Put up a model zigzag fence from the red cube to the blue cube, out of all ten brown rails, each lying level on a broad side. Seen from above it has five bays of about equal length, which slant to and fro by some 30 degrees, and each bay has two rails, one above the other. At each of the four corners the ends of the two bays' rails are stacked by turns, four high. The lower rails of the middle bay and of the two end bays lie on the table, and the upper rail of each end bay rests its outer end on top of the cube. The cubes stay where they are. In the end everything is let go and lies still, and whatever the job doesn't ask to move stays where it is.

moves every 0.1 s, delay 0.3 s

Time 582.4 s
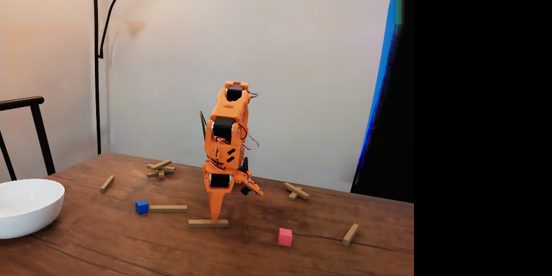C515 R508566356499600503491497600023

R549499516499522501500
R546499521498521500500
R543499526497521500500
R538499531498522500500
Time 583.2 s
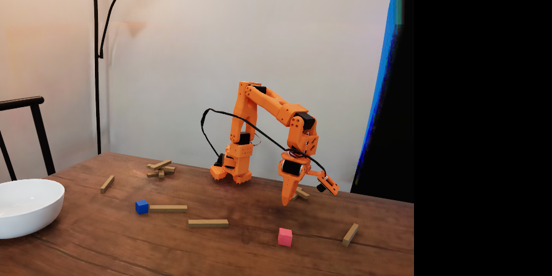C515 R545563370497600500559502581023

R515500540498520498500
R509502532499515498500
R506503523499510498500
R503505513499505499500
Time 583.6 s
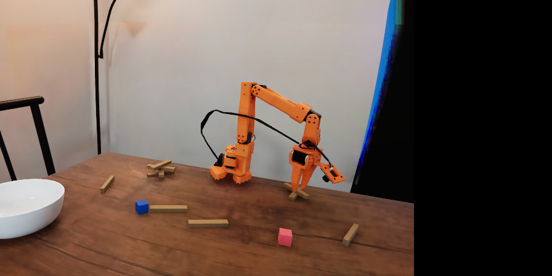C515 R555563388497600499583503555023

R502506506
R500504503
R501501502
hold
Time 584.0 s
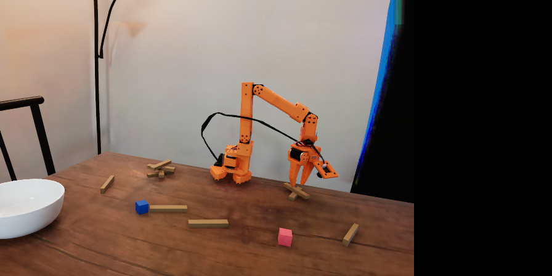C515 R557565396499600498590502543023

hold
hold
hold
hold
hold
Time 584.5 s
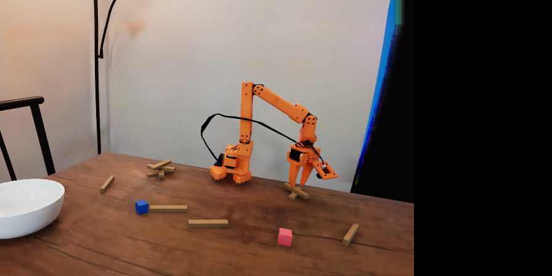C515 R557565396500600497590501543023

hold
R500502501500498500500
R499505501500497501500
R497507501500496501500
R497507501500496501500
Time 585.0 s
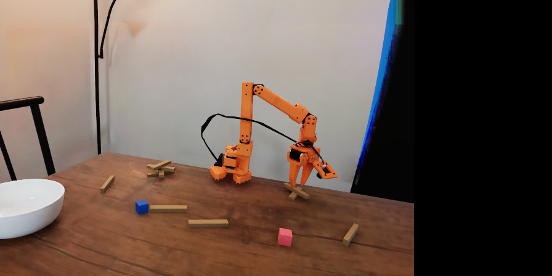C515 R557565396500600497590501544023

R498505501
R499503500
R499502500500499501483
R499501500500499501483
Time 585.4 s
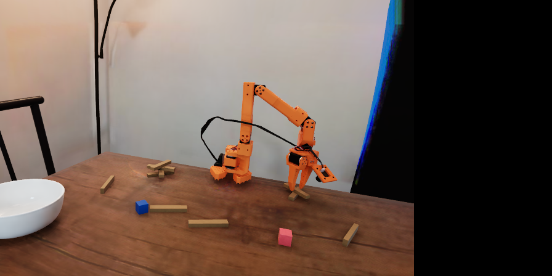C515 R557568396500600497589501546023

R499500500500499500491
hold
R499492496
R499484492
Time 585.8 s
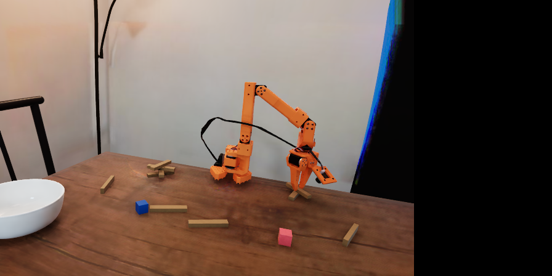C515 R557568396499600497588502547012

R498484473500499499490
R496487456500498498490
R485492450501499499490
R477497448501499500490
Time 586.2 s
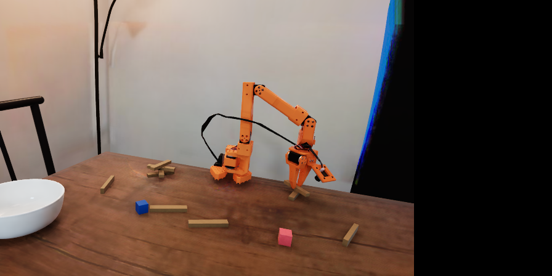C515 R556566394497600498587503550012

R469499451501499500490
R464499454501499500490
R457499461501499500490
R452499466501499499490
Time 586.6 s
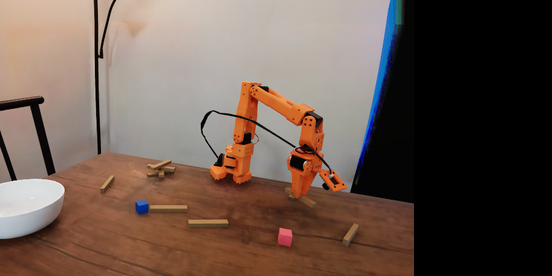C515 R549563373499600498584502554012

R447499476501499500490
R445499482500499499490
R443499492501499499490
R442499500501499499490
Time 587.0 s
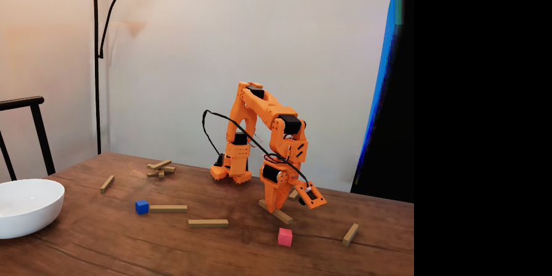C515 R530563357498600499581502559012

R445499508500499499490
R449500514
R462502513500500500490
R474503512
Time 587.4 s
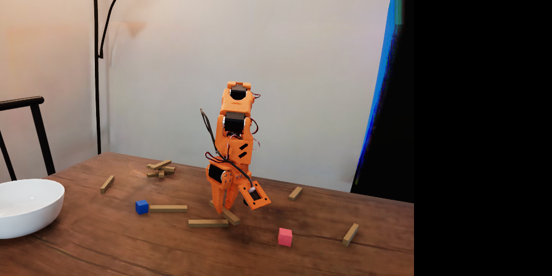C515 R506563354498600501578501562012

R486505508
R494508505
R498505503
R498501502
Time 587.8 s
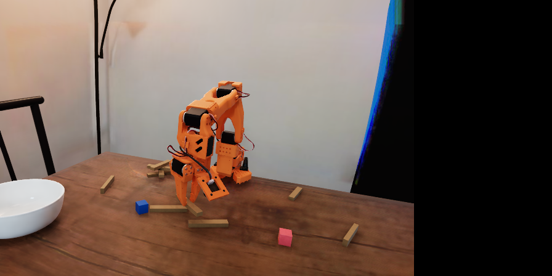C515 R492564359499600501577501564012

R498500501
R498500501
R498500501
R498500501
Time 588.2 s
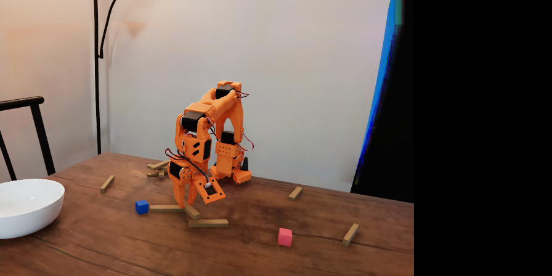C515 R491565360499600501577500563011

hold
hold
hold
hold
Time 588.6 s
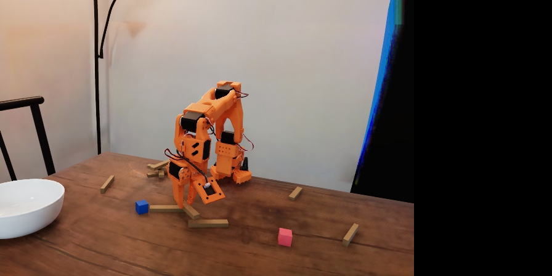C515 R491565360499600501578500563011

hold
R499503501
R498506502
R499506502500500500505
R499505502
R500504501500500500507
R500504502
R500502501501500500514
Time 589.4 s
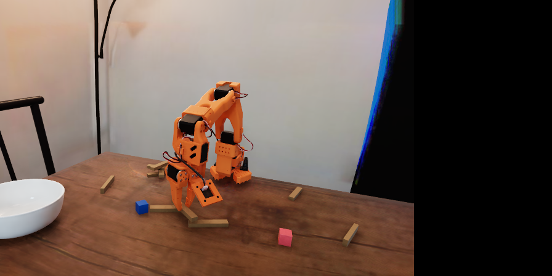C515 R490567360499600501578501563012

R501501501
R501498500500500500507
R502495499499500501500
R502489498498499501500
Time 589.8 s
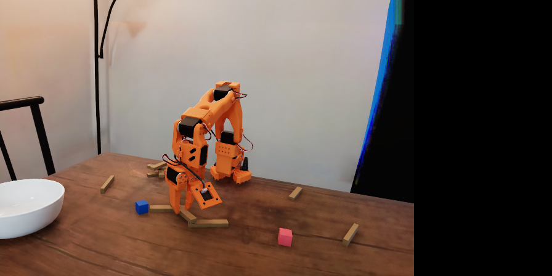C515 R490568360499600501578500563019

R503483498
R517485493498491501500
R531489487497483501500
R547494488499474500500
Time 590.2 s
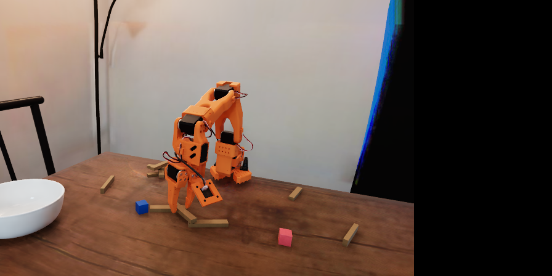C515 R490566361499600502578500563023

R557498492500468500500
R560499499500466500500
R559499506500466500500
R557499514500465500500
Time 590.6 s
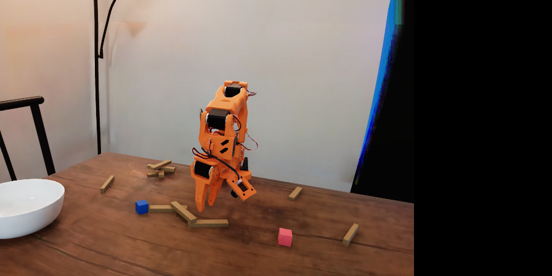C515 R505563356498600499556502583023

R556499520499464500500
R552500527499464500500
R549500533499464500500
R543500540500462500500
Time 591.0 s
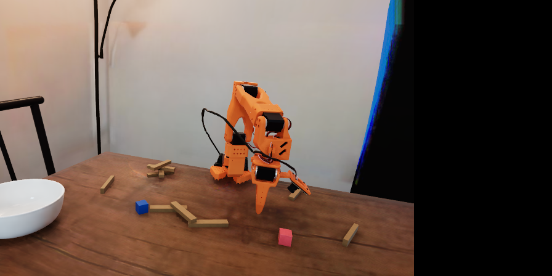C515 R530563361498600501508499600023

R538500545499462500500
R529501547499463499500
R522502548499464499500
R514506538500473499500
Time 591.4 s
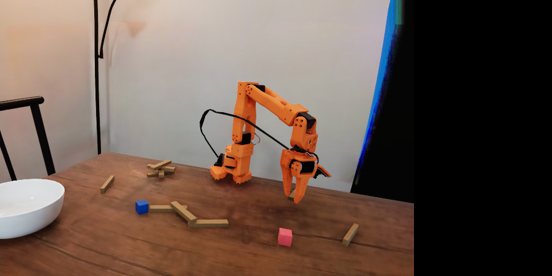C515 R550564376497600500455498589023

R508508527500481499500
R503508515500490500500
R500508506500496500500
R499506503
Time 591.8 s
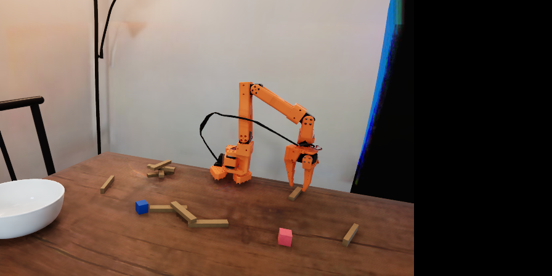C515 R558566394498600498421499561023

R499502502
R499501502
hold
hold
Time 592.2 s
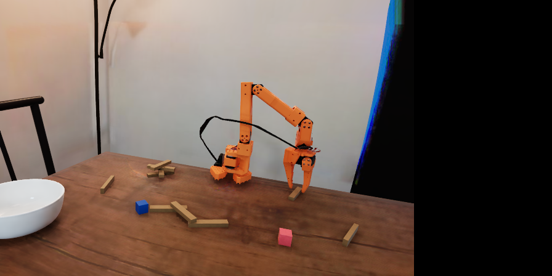C515 R559568396499600498418501557023

hold
hold
hold
hold
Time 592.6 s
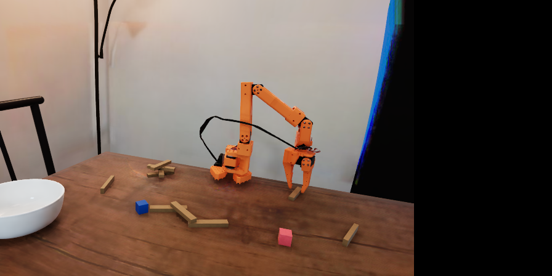C515 R558568396499600498417500556023

hold
R501502501
R501505501500499500500
R499506501
R499506500
R499505500500499500500
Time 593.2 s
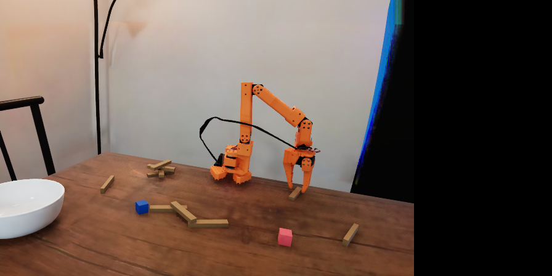C515 R559568396500600497417501555023

R499504500
R499502500500500501483
R499501500500500501483
R499501500500500501491
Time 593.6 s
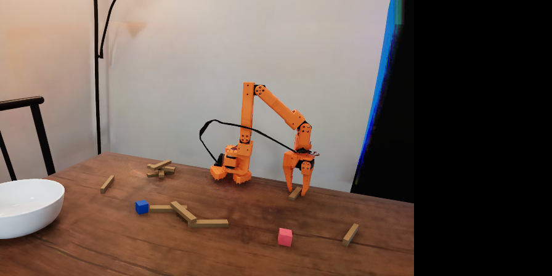C515 R559570396500600497416501554023

hold
R500491499
R500481497
R501475480500505498490
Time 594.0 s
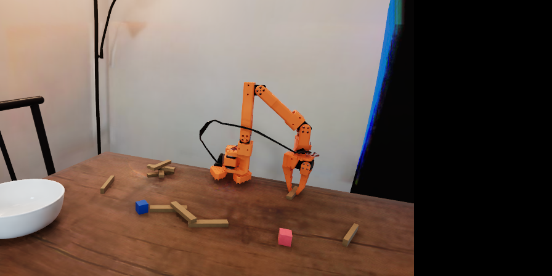C515 R559571396500600497416501554012

R501473463500511497490
R492482449499515497490
R482492441500516498490
R470497444501517500490
